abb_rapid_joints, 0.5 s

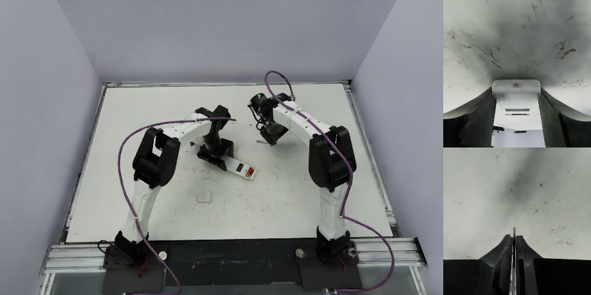R joints 24 119 98 -64 25 78, 390 -169 75, 25 -34 -91, -81 -59 0, 2. L joints -33 132 103 -60 10 -95, 340 6 15, -7 -15 -99, 87 -49 1, 54. Camera -170 19 950, 52 0 -85, -2 -100 -2
T_ROB_R: MoveAbsJ [24.2,118.9,97.7,-64.4,25.0,77.6], vmax, fine, tool0;
T_ROB_R: g_MoveTo 2.3;
T_ROB_L: MoveAbsJ [-33.5,132.0,103.0,-59.8,9.9,-95.0], vmax, fine, tool0;
T_ROB_L: g_MoveTo 53.7;

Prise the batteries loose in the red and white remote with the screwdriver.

T_ROB_R: MoveAbsJ [21.2,113.0,95.8,-69.5,3.7,73.7], vmax, fine, tool0;
T_ROB_R: g_MoveTo 0.0;
T_ROB_L: g_MoveTo 35.3;
